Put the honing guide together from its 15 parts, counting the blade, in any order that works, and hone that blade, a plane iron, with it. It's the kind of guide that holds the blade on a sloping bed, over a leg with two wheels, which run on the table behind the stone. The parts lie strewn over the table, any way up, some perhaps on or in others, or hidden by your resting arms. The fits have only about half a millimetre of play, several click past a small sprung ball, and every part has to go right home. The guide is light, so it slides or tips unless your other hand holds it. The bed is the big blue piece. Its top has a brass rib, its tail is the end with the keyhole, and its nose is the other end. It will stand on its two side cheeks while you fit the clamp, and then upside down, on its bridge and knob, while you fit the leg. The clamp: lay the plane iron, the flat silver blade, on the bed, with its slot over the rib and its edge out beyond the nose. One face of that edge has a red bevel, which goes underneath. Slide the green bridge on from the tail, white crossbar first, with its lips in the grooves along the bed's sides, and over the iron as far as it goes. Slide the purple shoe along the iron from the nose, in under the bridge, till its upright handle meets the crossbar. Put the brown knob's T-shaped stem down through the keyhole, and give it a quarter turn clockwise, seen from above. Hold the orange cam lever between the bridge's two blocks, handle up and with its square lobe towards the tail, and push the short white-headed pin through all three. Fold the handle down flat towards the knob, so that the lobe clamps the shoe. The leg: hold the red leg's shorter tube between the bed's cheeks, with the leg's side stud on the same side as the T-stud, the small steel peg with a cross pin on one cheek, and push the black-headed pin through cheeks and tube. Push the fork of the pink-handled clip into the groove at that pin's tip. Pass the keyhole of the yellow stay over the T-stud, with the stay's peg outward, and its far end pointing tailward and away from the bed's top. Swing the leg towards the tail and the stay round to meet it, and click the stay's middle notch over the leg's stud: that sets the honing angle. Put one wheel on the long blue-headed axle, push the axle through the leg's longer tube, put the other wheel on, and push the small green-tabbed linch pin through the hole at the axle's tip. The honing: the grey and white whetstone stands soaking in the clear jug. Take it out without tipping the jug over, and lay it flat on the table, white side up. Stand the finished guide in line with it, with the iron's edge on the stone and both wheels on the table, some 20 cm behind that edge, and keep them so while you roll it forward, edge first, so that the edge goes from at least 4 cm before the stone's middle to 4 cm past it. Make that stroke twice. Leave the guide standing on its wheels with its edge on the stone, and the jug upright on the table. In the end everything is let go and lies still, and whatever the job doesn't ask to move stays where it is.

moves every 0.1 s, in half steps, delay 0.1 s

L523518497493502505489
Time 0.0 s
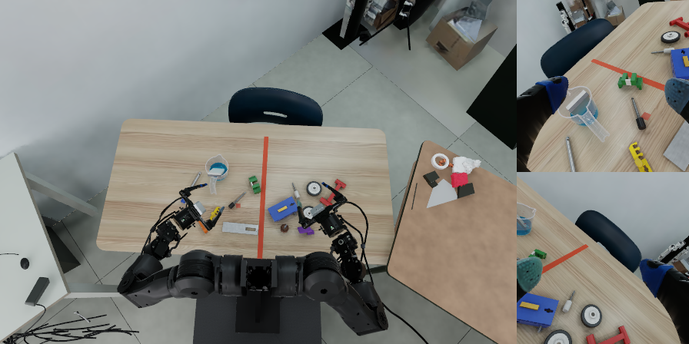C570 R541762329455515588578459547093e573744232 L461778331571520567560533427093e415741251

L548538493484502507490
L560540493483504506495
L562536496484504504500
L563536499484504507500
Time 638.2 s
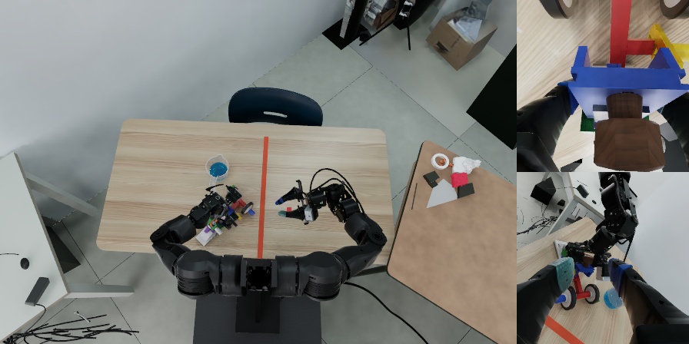C570 R514770316403507478479434572032e580740282 L464821323503600503571500429061e428750285

L500500500500500500516
L502498504
L504498505
L502498504
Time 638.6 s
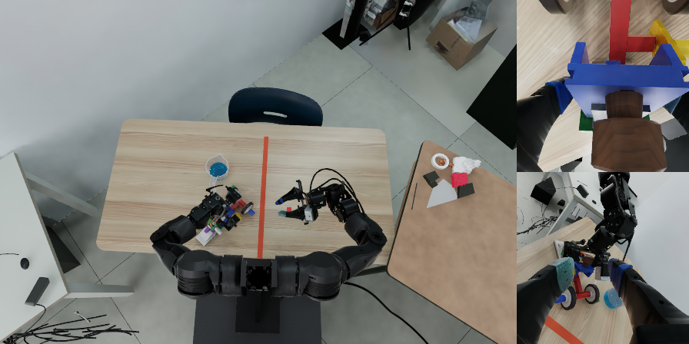C570 R514770316403507478479434572032e580740282 L464821322503600503571500429079e428750284

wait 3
L502476504
L502454504501500498500
L502442508
L496442511504498500500
L493442508
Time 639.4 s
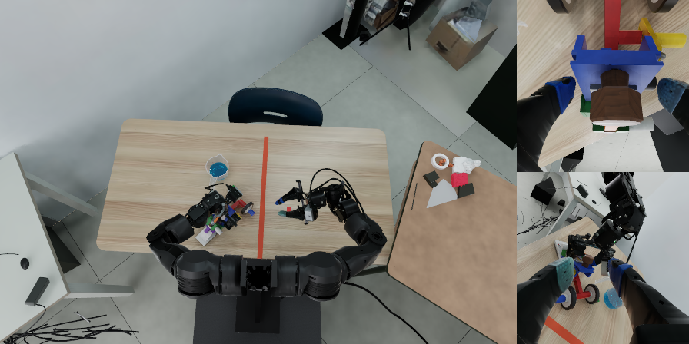C570 R514770316403507478479434572032e580740282 L465814322503600502570499429079e426748285

L495442504
L494442503
L495440504e478464510
L494462506e483470509
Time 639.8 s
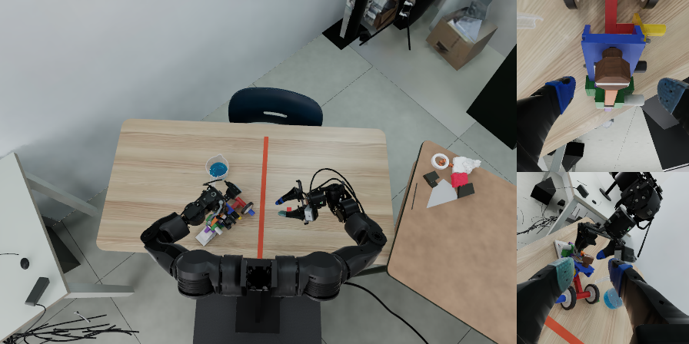C570 R514770316403507478479434572032e580740282 L465803322504600503571499429079e423745285

L491482508
L494496506
L496500502
hold
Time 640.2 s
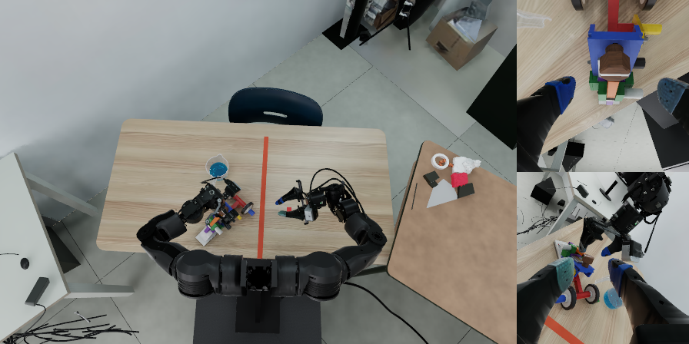C570 R514770316403507478479434572032e580740282 L464800323504600504571500429079e421742286

hold
hold
hold
hold
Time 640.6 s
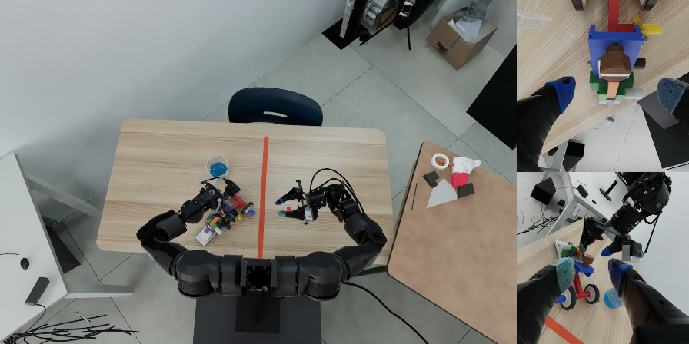C570 R514770316403507478479434572032e580740282 L464799323503600504571500429079e421742286

hold
hold
hold
hold
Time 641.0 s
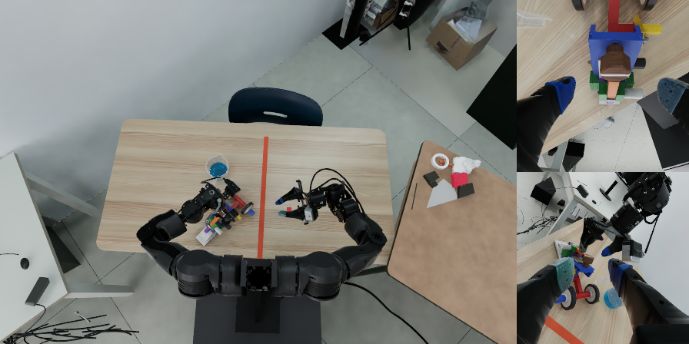C570 R514770316403507478479434572032e580740282 L464799323503600504571500429079e421742286

hold
hold
hold
hold
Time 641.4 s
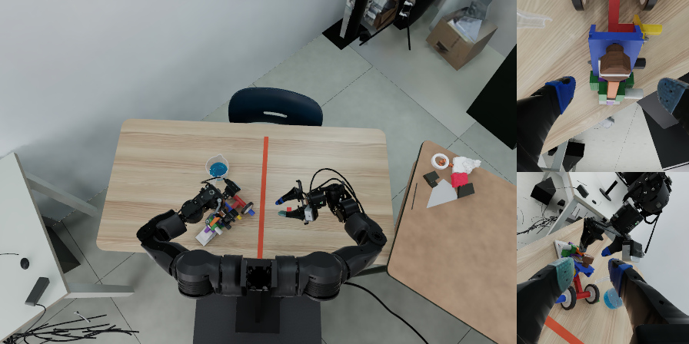C570 R514770316403507478479434572032e580740282 L464799323503600504571500429079e421742286

done
